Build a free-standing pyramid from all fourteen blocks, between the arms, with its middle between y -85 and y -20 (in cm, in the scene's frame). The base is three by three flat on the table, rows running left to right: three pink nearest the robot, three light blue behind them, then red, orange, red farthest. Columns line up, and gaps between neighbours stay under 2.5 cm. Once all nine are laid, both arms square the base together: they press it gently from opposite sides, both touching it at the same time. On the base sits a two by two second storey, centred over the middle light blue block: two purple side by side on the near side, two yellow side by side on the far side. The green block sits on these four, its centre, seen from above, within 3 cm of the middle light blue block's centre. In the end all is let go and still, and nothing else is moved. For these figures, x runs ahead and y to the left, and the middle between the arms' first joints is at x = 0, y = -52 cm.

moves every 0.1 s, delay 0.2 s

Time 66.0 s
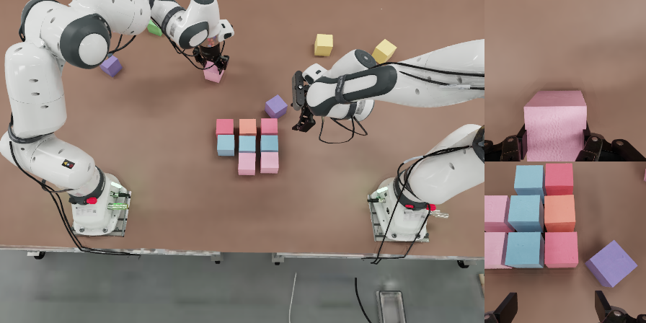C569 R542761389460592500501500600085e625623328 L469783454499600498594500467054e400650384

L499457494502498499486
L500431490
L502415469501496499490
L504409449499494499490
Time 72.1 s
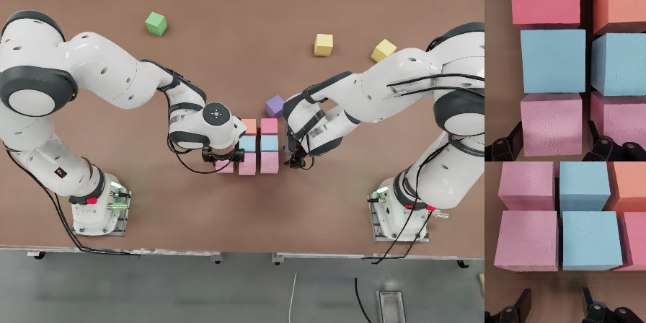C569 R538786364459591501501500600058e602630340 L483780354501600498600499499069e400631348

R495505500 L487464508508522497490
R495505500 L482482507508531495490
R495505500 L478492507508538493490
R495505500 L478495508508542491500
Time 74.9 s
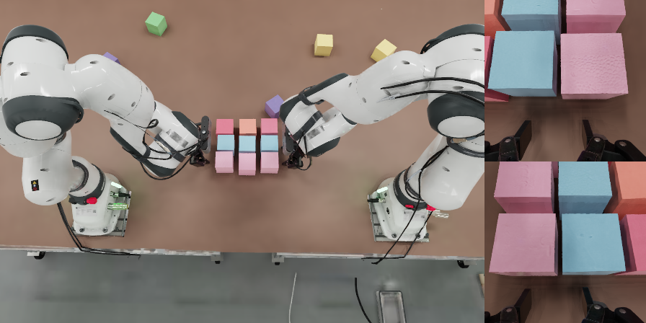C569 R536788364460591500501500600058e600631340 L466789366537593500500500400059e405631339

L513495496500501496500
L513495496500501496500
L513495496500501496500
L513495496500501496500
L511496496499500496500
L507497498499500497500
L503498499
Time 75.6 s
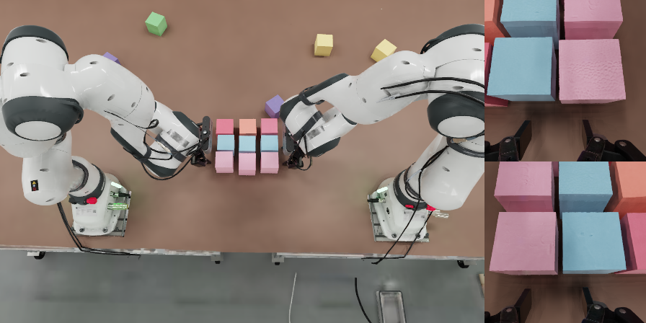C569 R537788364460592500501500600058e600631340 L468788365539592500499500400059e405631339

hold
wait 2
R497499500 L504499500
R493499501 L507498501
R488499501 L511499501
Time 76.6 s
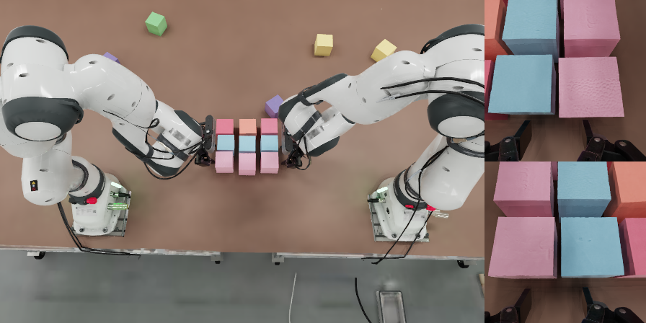C569 R535787364459591500501500600058e600632339 L472786365542591499499500400059e405631339

R482504501 L513506499
R484504502 L511507499500500503500
R485504502 L509507500500500503500
R488504503 L507506501500500503500
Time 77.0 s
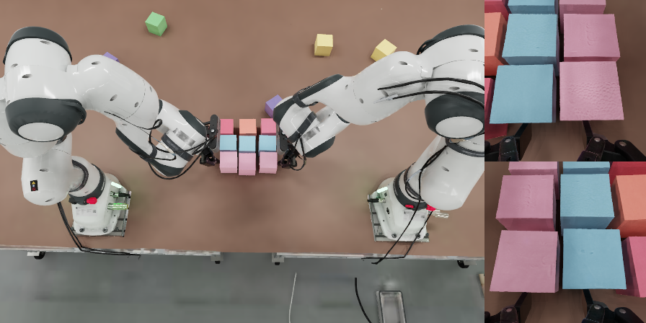C569 R530787364458591499500501600058e598632340 L476786365543590499499499400059e407632338

R489504503 L505506501500500504500
R492503503 L503505501501500504500
R494503503 L501505501501499503500
R495503503 L501505501500499503500
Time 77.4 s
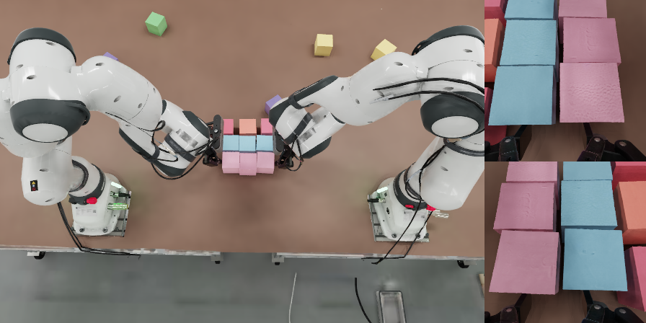C569 R528787364458591499500501600058e597633340 L479786365543590499499499400059e408633339

R495502503 L500505500
R502502503 L492505500
R509502503 L485505500
R522502504 L471505501
R534502505 L458505501
R532500512 L459503507
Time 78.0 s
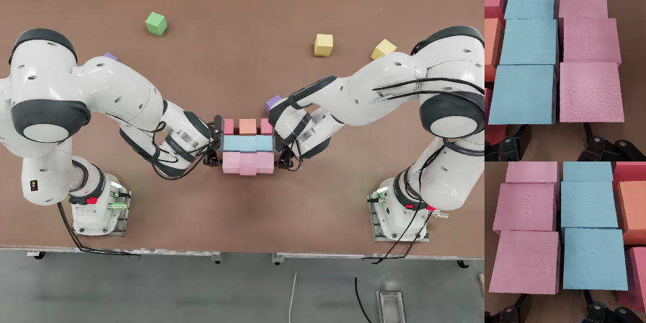C569 R528787364459591499500501600058e597633340 L479787365543591499499499400059e408633339

R525495517 L467498511
R513490529502500503500 L480493522
R505488540502499503500 L488491533
R500489544501500503500 L492491537
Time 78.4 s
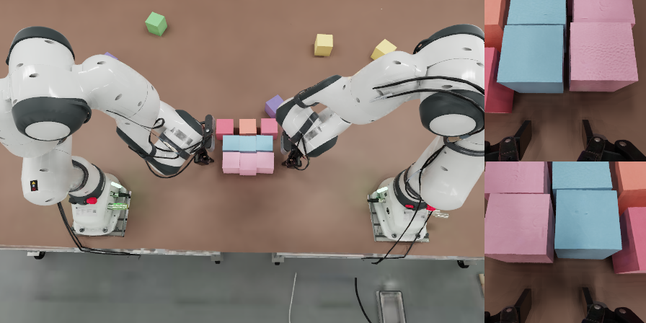C569 R537791366462593499501502600058e597633341 L469790368539592500500500400059e408633340

R499490541501501503500 L494493536
R495492529500501503500 L499494524
R490492520 L505494514
R484493512 L512495505
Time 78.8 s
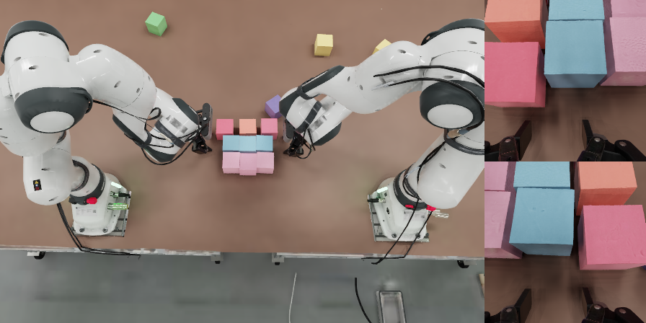C569 R538790377461592499500501600058e599633344 L468789379540592501500501400059e406632343

R480494508 L516496501
R479495505 L517498500
R479497504 L517500498
R481499503 L515502498
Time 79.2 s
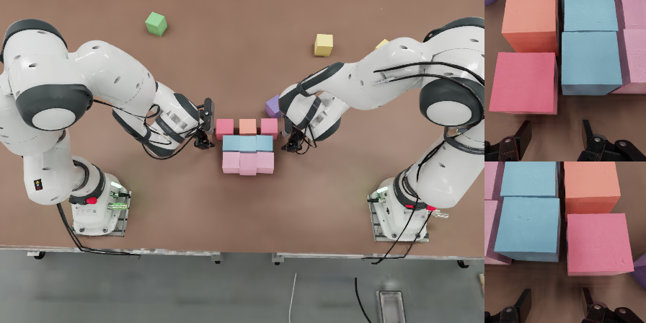C569 R536788380460592499500501600058e600633345 L471787382542591500500500400059e406633344

R482501504 L513505499
R484502504 L511506499
R485503505 L510507500500501503500
R488503505 L508507500500501503500
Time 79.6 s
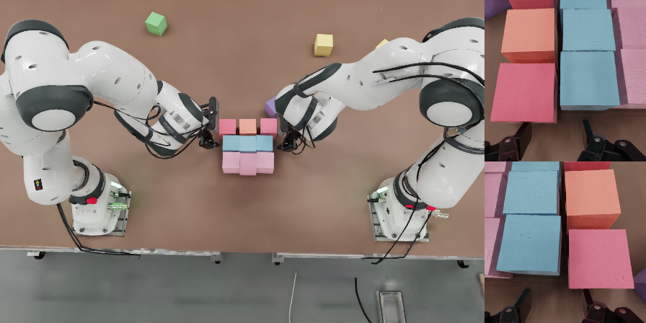C569 R532787380458591499500502600058e600633345 L475786381543590500500500400059e407633344

R489503506 L506507500500500503500
R492503506502501499500 L503506500500500503500
R493503506502501499500 L501506500500500504500
R494503506502501499500 L500506500500500504500
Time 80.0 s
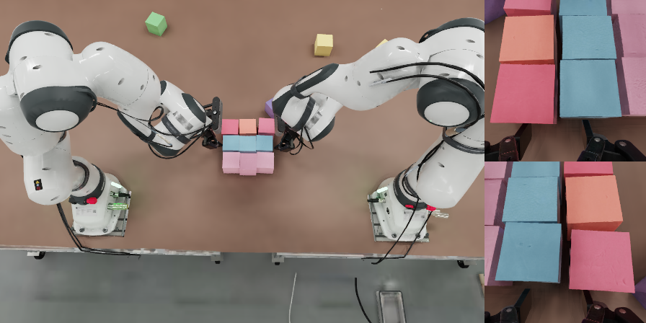C569 R529787379458591498500502600058e599633346 L478786381544590499499500400059e408633344

R494502506503501499500 L500506500500500504500
R494502506503501499500 L499506500500500503500
R494502505502501499500 L499506500500500503500
R494502505 L499506500500500503500
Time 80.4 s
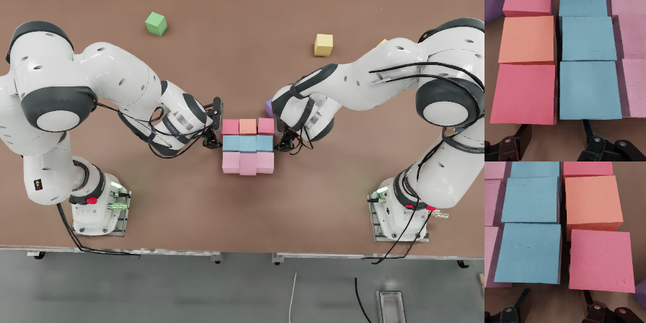C569 R529787380458591498500502600058e598634346 L478786381543590499499499400059e408634344

R495502506 L499505500500500503500
R495502506 L499505500500500503500
R495502506 L499505500500500503500
R495502506 L499505500500500503500
R495502506 L499505500500500503500
R495502505 L499505500
R496502504 L499504500
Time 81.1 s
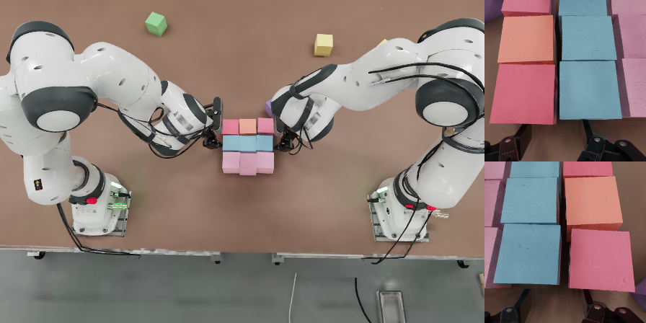C569 R529787380459591499500501600058e598634346 L478786381543590499499499400059e409634344

R498502502 L500503501
L500501502
L500501502
R501499501 L500500502
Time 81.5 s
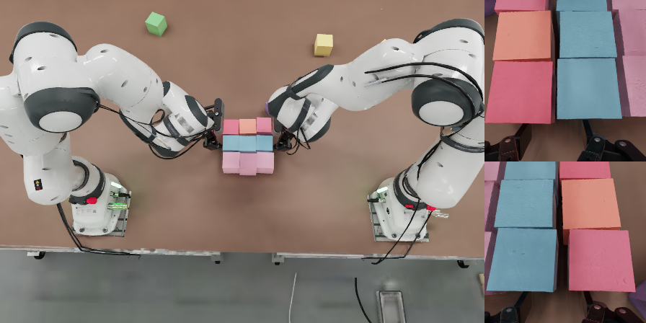C569 R528788381459591500500500600058e597635347 L478787381541591499499499400059e409634344

R501498501
R501498501
R501498501
R501498501
R501498501
R501498501
R501498501
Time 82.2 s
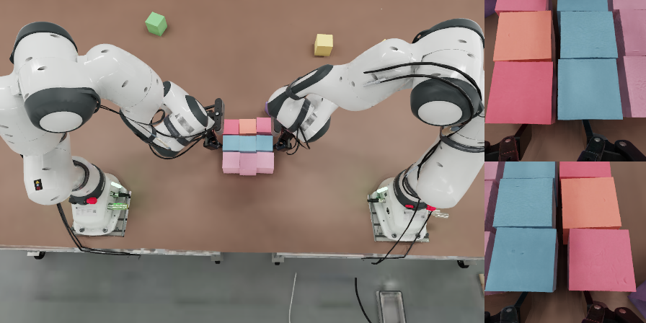C569 R528788381460591500501500600058e596635347 L478787381541591499499500400059e410634344

R501498500
R500498499
R500498499
R500498499
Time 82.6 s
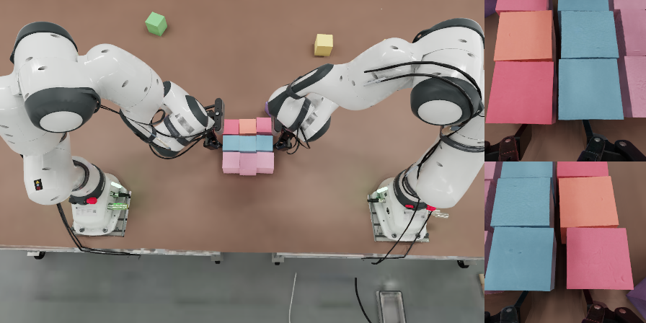C569 R528788381460591500501500600058e597635347 L478787381541591499499500400059e410634344

R500498499
R500498499
R504498499 L496500500
R507498499 L493500500
R513494499 L487496499
R518490499 L482492499
R520481501501500500500 L483483498
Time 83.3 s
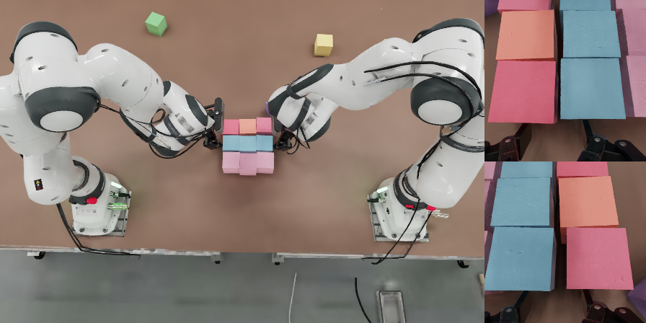C569 R528788381460591500501501600058e597635347 L478787382541591499499500400059e409634344

R519472502 L486474496
R523454510500502500500 L490451495
R525450510499503499500 L492448493
R537432517498505498500 L491428491499499497500
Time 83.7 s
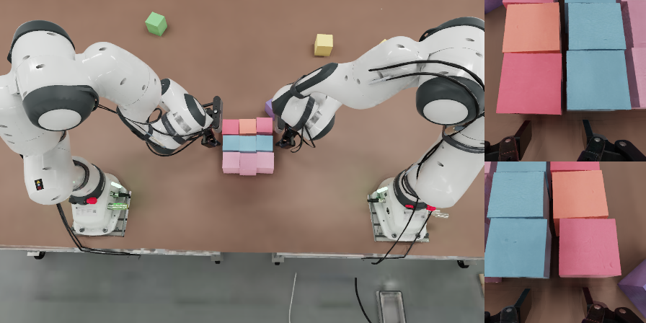C569 R531786384461592501502500600058e600633346 L476786383539592500499500400059e407633344

R556430529497508497528 L498427494499497499500
R574430542496512495528e588476446 L505427499498493501500e426478480
R589447553495515494526e572483457 L521444510496487505528e458488492
R573466537496512496514 L520462510495488505528e477494498
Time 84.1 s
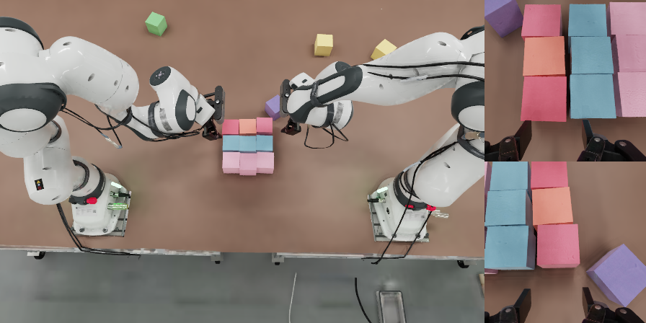C569 R535773390463593503506499600059e612627339 L478774384538592500499501400059e397628341

R569484537496511495500 L535478520494483509527e508503510
R541496517496506496500 L531490518495486508514
R545502526496508494500 L549498528494483511500
R554502538495510493500 L564505537494479514500
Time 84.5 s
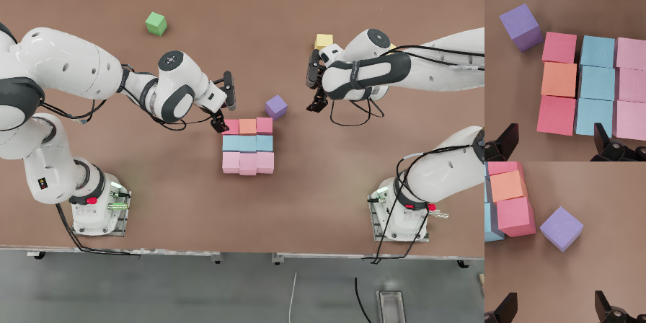C569 R558759407467594506519501598085e628623330 L485760387534594503510499400084e387625340

R566501552495513492500 L580508546493475517500
R573500562494514492500 L589510553493474518500
R552501547495510495500 L569512542495481514500
R550504548495510494500 L566512540496483513500
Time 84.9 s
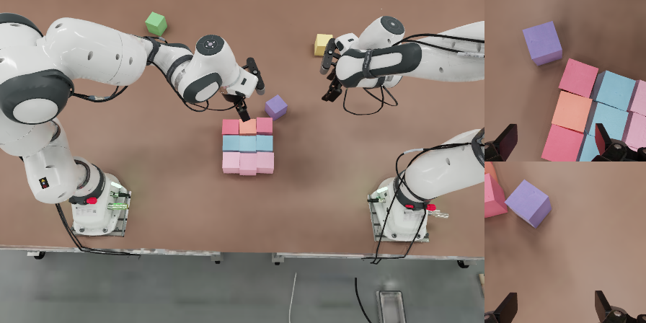C569 R576759419475597507531501595085e630623331 L502757396520598503534496406086e401631346

R551506550494511493500 L562510536496483513500
R539507538495508494500 L546504528497487511500e548548521
R547507545494510494500 L539503523499490509500e539544518
R555507551494511493500 L530505517499493507500
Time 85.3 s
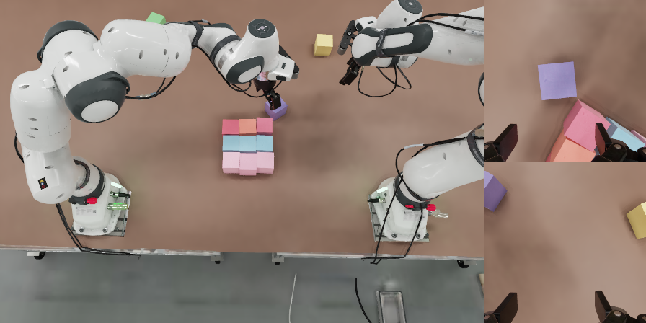C569 R593758434480598507542502591085e630623337 L521760407507600501552497415086e420644353

R565506560494513492500 L519512510498495505500
R573506568494514491500 L511517506498498503500
R576507571494515491500 L505522502
R575508571493515490500 L502524499
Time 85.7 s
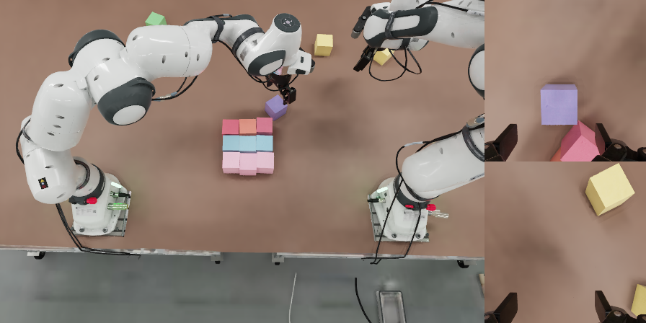C569 R610758448486599506552502585085e630625347 L530763412502600501559500419086e429655358

R570509567493514491500 L502518498
R565509563494513491500 L503512498
R549511549495509492500 L504505498
R536513536495507493500 L504500498
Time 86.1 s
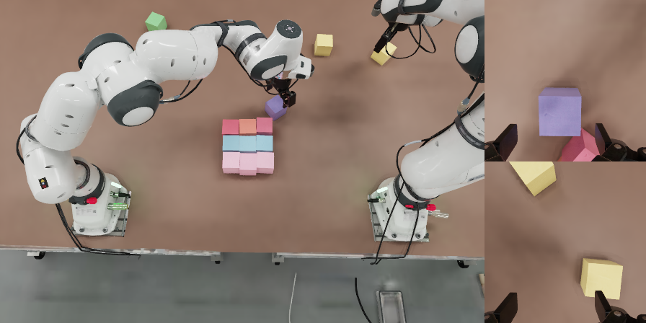C569 R633758467494600504565501576085e631631361 L530770413500600500559500419086e432659359

R520518520496504495500 L504498498
R510523510496502496500 L503497499
R506526503497501497500 L503498498
R505527501497500497500 L502499498
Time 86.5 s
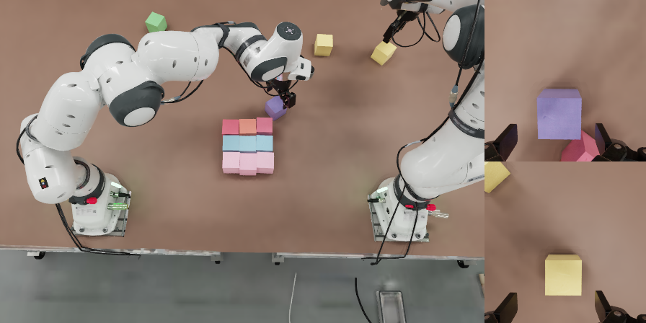C569 R643762477498600502570500571085e631637372 L530771413500600500559500419086e432659359

R504523502 L502499498
R503518502 L501499498
R502511503 L501499498
R501506503 L501499498
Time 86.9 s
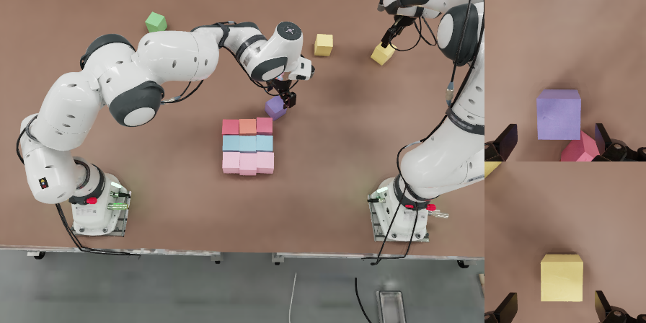C569 R644768477499600500571500571085e631639375 L531771413500600500559500419086e432659359

R501503503 L501499498
R501502503 L501499498
R501503502 L501499498
R501503501 L501500498
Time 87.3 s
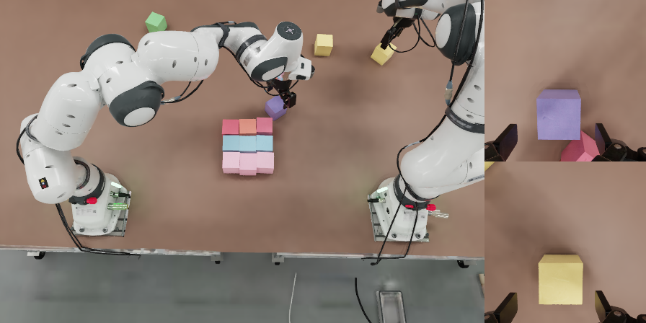C569 R644770477500600500571500571085e630640377 L531771413500600500559500419086e432659359

R501503500
hold
hold
hold
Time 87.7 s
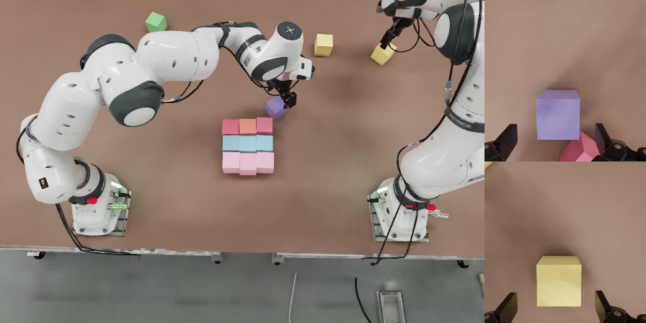C569 R644771478500600500571500571085e630641377 L531771413500600500559500419086e432659359

hold
hold
hold
hold
hold
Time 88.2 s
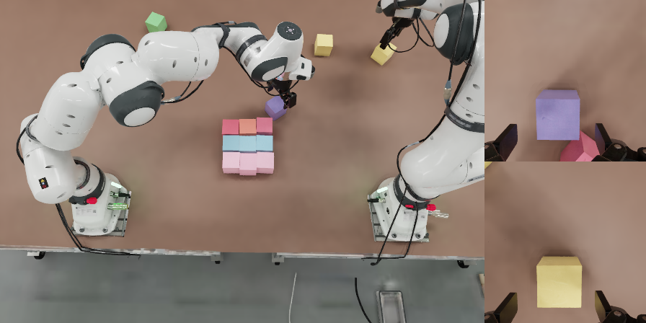C569 R644771478500600500571500571085e630641377 L531771413500600500559500419086e432659359

hold
hold
hold
hold
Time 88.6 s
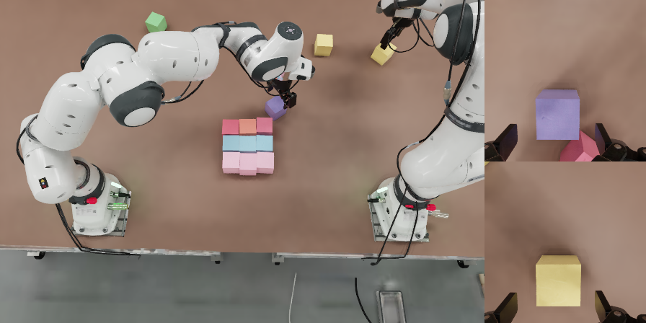C569 R644771478501600500571500571085e630641377 L531771412500600500559500419086e432660359

hold
hold
hold
L497505501
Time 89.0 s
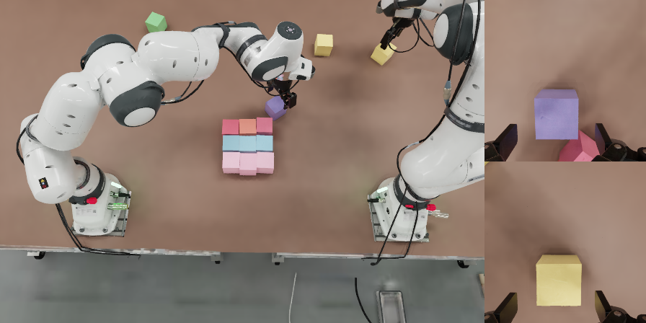C569 R644771478501600499571500571085e630641377 L531771412500600499559500419086e432660359

L495510501
L495520501
L496528502
L497531502
L498531503
L499524503
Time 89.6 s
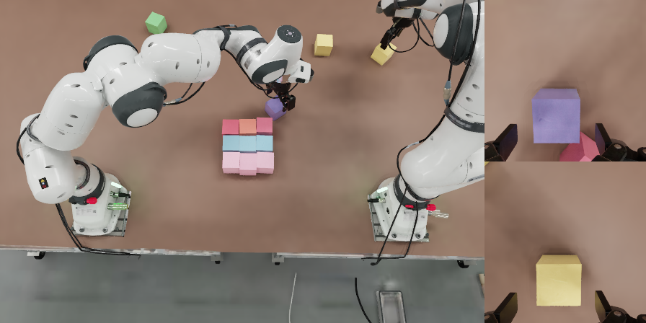C569 R644771478501600499571500571085e630641377 L530776412499600499559500419086e434661360

L499516502
L500508502501500498460
L500502502501500498460
L500499502501500498460
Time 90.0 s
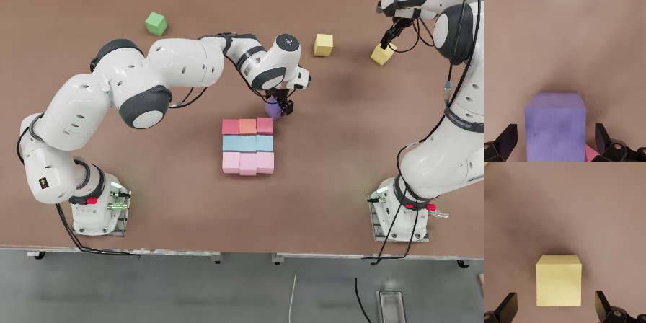C569 R644771478501600499571500571085e630641377 L530783412498600499559500419086e435665361

L500499502501500498470
L497491500501500498486
L494482499501500499486
L494455498501500499486
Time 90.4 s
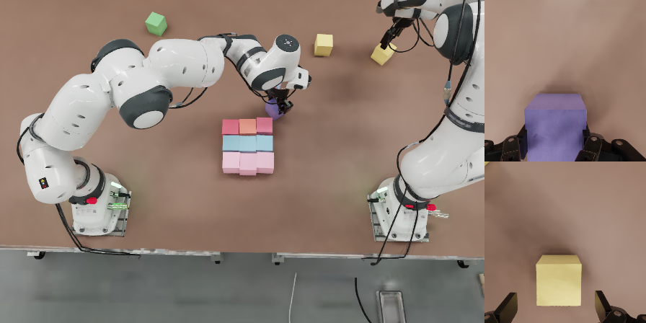C569 R644771478501600499571500571085e630641377 L530784412499600499559500419054e435665361

L493429498
L491407496
L489394495
L485399482501506501490
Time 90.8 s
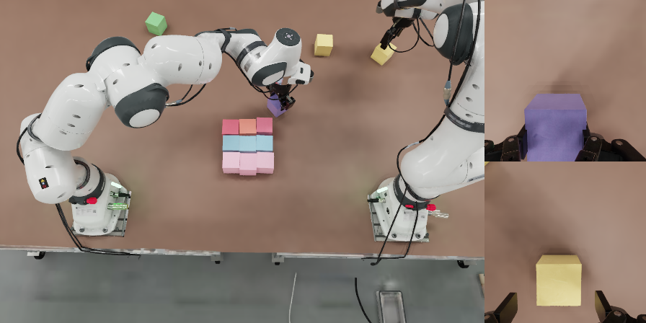C569 R644771478501600499571500571085e630641377 L531774413501600499559499419054e433661360

L481410471501511502490
L474441447502519502490
L466468428503525502490
L457490413503530503490
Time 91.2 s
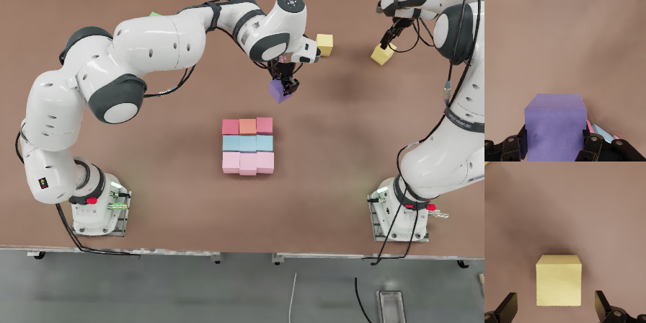C569 R644771478501600499571500571085e630641377 L531744408502600497553497415054e425649355

L450500406504533503490
L449502411505533501490
L449500419505531500490
L456500442506524500490
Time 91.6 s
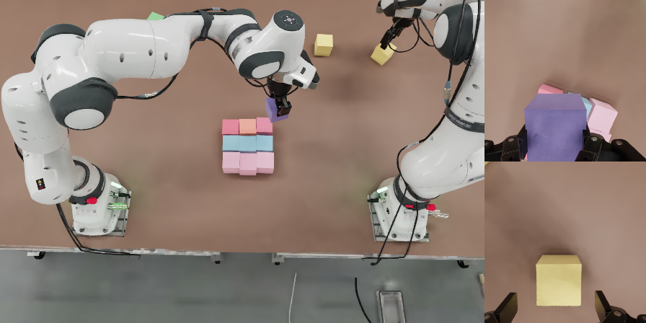C569 R644771478501600499571500571085e630641377 L526739386501600495531495405054e417640348

L463502462506518499490
L473510484506511499490
L481517497506506499490
L486523504506503500490
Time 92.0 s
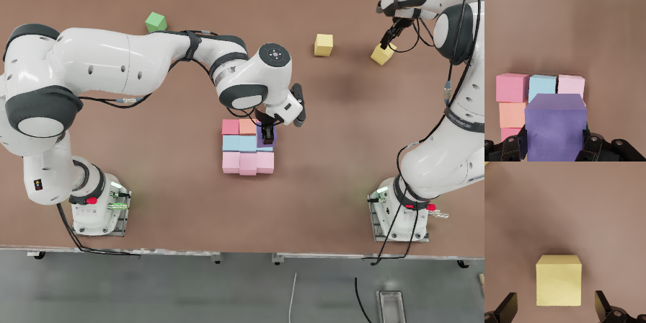C569 R644771478501600499571500571085e630641377 L515740362499600495503495400054e406632340

L489525505505502500490
L492521505505502500490
L495517506505502500490
L496511506505502500490
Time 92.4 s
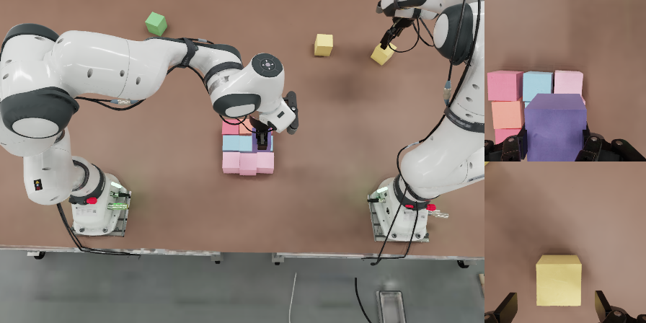C569 R644771478501600499571500571085e630641377 L512746361500600496501496400054e405631340

L497506506505502500490
L496503506505502499490
L496501506505502499490
L496501506505502499490
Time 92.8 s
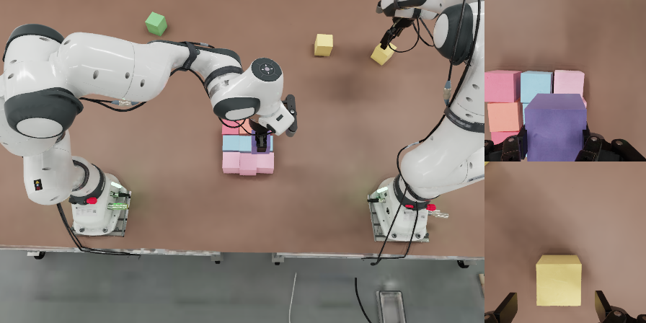C569 R644771478501600499571500571085e630641377 L512749361499600496501496400054e406632340

L495502505505502500490
L495502505505502500490
L495502505505502500490
L495502505505502500490
L495502505505502500490
L495501504504501500490
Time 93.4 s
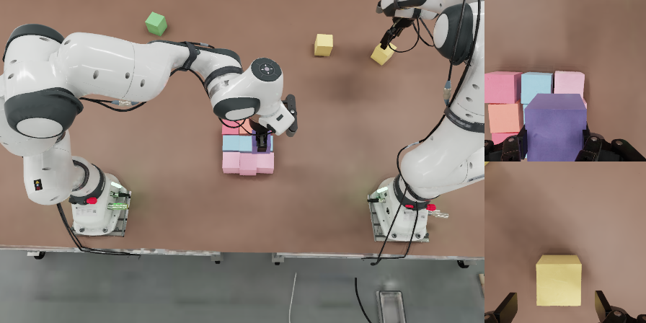C569 R644771478501600499571500571085e630641377 L512749362500600496500496400054e406632340

L496500501
L497498499
L498497499
L498496499
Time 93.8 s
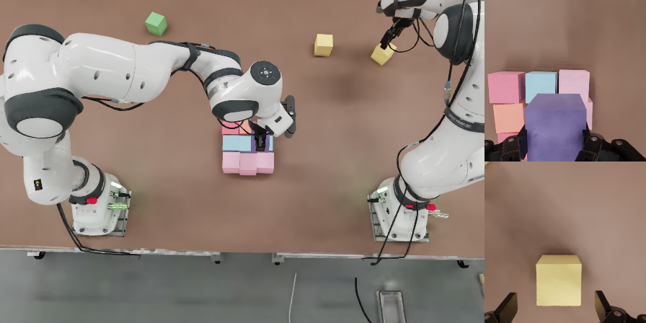C569 R644771478501600499571500571085e630641377 L512750363499600499498499400054e406632340

L498496499
L498496499
L498496499
L498496499
L498496499
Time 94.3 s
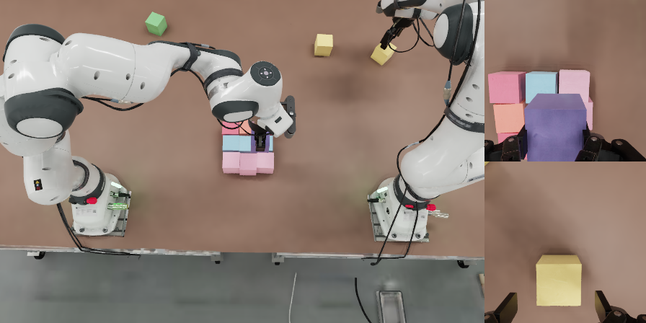C569 R644771478501600499571500571085e630641377 L512750363500600500498500400054e406632340

L498497499
L497498499
L498499499
L498500500
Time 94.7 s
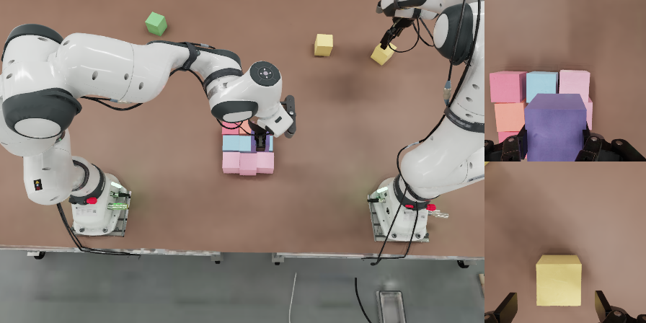C569 R644771478501600499571500571085e630641377 L512749363500600500499500400054e405631340

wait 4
R501505501500501501500 L500506500
R502510502 L499510501
R502520502 L500521501
R502529502 L501530501
